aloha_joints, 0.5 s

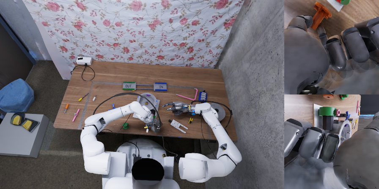R joints -45 -63 -24 -96 45 -17 52, 446 -157 149, -50 85 -15, -58 -20 78, 94, tips -72 -111 227, -73 -228 226, -21 -142 134, -1 -145 130, 17 -145 120. L joints 10 27 68 -107 59 -60 -48, 346 -39 41, 57 26 -78, -12 -91 -39, 12, tips -71 157 213, -73 179 214, -35 150 115, -15 151 116, 7 157 113. Camera -93 26 1264, 51 0 -86, 5 -100 2
[0.171, 0.463, 1.179, -1.860, 1.035, -1.056, -0.838, 0.13, -0.071, 0.157, 0.213, -0.073, 0.179, 0.214, -0.035, 0.150, 0.115, -0.015, 0.151, 0.116, 0.007, 0.157, 0.113, -0.783, -1.101, -0.412, -1.673, 0.778, -0.301, 0.911, 1.00, -0.072, -0.111, 0.227, -0.073, -0.228, 0.226, -0.021, -0.142, 0.134, -0.001, -0.145, 0.130, 0.017, -0.145, 0.120]

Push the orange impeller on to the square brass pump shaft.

[0.106, 0.424, 1.213, -1.772, 1.061, -1.073, -0.778, 0.00, -0.071, 0.156, 0.213, -0.073, 0.179, 0.214, -0.035, 0.150, 0.115, -0.015, 0.151, 0.116, 0.007, 0.157, 0.113, -0.730, -1.094, -0.460, -1.672, 0.742, -0.336, 0.970, 1.00, -0.072, -0.111, 0.227, -0.073, -0.228, 0.226, -0.021, -0.142, 0.134, -0.001, -0.145, 0.130, 0.017, -0.145, 0.120]
